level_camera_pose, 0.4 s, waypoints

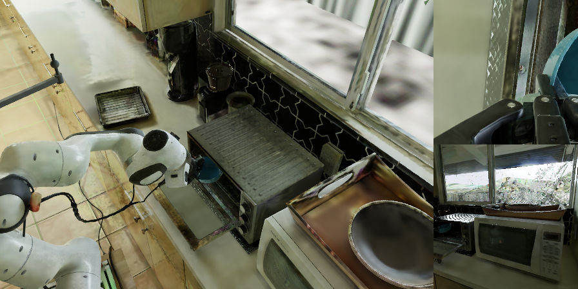R -70 988 871, 28 88 38, 67 -47 58, 4. Camera 1173, 0 69 73, 100 0 0
R483747468528588538567453558004

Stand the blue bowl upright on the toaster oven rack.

R487747472526588540574455551000
